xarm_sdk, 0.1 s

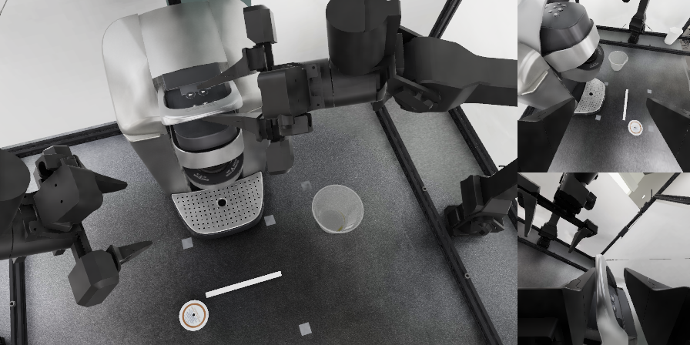R 151 -14 397, 23 95 -20, 78 -6 62, 34. L 73 119 307, 16 -74 -65, -98 -21 0, 86. Camera -145 11 813, 41 -12 -90, -28 -96 0
right.set_servo_cartesian([151.3, -14.2, 396.7, 108.0, -49.4, 152.3])
right.set_gripper_position(331)
left.set_servo_cartesian([73.1, 119.0, 307.1, 179.8, -49.5, -77.8])
left.set_gripper_position(850)

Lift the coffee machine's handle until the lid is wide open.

right.set_servo_cartesian([163.0, -14.1, 404.4, 112.8, -55.2, 147.0])
right.set_gripper_position(339)
left.set_servo_cartesian([73.1, 119.0, 307.2, 179.9, -49.5, -77.8])
